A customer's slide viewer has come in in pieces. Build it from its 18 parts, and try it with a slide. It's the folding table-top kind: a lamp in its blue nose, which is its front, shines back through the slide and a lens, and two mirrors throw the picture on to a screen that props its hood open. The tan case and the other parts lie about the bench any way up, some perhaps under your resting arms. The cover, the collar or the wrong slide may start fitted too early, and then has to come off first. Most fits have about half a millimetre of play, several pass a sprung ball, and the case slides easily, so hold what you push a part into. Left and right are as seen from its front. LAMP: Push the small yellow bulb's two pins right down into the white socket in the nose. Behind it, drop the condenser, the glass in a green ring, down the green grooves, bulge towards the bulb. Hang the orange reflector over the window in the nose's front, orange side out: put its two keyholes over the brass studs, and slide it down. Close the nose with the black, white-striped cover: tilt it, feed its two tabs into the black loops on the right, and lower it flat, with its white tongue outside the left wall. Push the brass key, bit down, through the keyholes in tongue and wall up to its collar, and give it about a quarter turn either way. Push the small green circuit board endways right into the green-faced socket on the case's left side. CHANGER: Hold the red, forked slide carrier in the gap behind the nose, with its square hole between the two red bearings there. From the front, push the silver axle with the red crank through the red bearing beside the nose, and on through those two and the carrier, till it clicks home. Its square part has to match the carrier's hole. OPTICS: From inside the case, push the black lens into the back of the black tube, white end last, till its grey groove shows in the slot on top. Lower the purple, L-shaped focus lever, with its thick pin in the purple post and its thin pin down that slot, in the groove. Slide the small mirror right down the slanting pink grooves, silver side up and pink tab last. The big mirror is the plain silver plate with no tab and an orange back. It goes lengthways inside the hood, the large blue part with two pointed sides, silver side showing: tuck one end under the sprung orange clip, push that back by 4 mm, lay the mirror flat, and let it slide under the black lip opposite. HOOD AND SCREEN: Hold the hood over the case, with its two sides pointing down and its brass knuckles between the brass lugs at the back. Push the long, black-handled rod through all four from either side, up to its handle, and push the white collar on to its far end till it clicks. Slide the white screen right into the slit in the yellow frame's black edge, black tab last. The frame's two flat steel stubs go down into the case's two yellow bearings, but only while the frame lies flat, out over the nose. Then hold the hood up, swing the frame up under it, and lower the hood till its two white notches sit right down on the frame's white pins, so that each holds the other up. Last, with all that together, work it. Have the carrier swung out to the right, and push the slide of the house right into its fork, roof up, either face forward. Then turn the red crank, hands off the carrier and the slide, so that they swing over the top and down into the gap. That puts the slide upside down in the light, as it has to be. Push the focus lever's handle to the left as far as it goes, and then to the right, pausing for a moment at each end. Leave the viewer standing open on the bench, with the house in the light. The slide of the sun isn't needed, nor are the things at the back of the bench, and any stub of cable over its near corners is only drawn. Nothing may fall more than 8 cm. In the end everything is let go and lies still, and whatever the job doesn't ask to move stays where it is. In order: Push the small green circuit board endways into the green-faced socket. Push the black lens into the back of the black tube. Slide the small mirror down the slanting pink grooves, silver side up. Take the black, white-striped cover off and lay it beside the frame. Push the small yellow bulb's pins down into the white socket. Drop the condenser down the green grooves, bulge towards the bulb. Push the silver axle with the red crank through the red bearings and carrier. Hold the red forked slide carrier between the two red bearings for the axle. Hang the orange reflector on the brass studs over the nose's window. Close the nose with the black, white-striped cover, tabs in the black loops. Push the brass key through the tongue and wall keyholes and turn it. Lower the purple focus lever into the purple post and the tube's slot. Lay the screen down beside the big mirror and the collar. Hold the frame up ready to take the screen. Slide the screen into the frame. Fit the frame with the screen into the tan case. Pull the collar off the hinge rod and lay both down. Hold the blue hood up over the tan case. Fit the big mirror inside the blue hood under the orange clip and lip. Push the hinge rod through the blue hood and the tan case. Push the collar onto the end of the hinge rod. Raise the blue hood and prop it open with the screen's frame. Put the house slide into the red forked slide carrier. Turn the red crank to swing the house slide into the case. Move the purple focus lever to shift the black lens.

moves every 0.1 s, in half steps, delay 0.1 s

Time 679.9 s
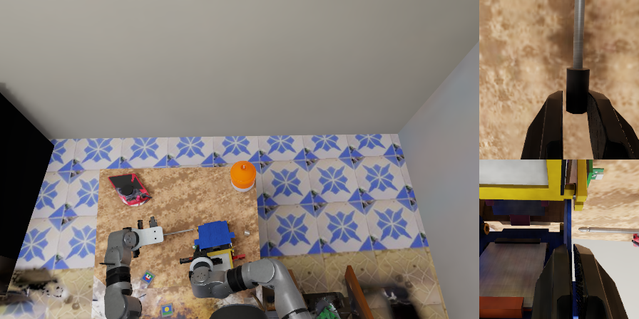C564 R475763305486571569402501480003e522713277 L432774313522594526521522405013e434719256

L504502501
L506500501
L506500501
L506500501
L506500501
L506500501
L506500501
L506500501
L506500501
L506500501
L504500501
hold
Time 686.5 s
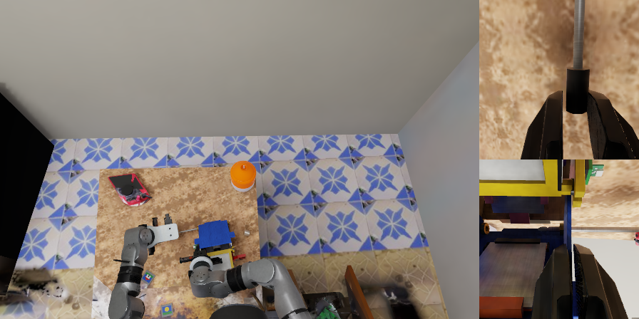C564 R475763305487571570402500481003e522713277 L444774315524594526522520405013e435722256

L515498506
L515498506
L515498506
L513498506
L513498506
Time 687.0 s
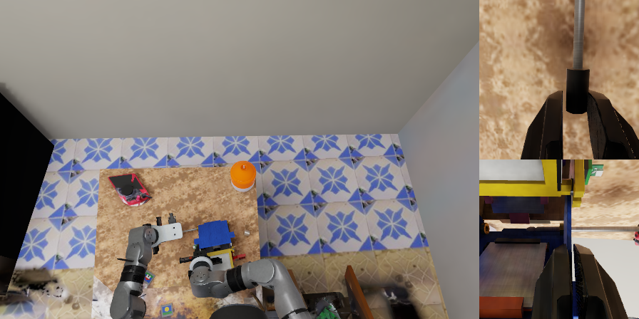C564 R475763305487571570402500481003e522713277 L447774315525593526522520405013e436722257

L515498506
L511498506
L511498506
L513498506
L515496506
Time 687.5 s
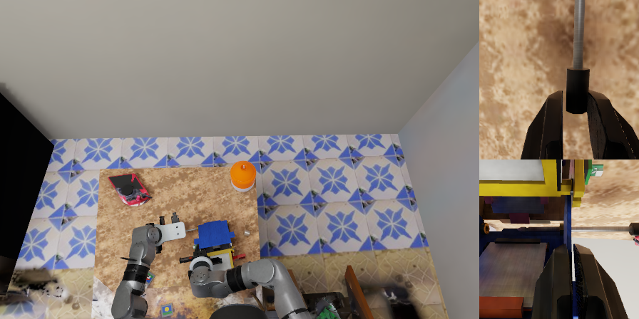C564 R475763305487571570402500481003e522713277 L449774316525593526522520405013e437723257

L514498504
L512498504
L513498506
L515498506
L513498506
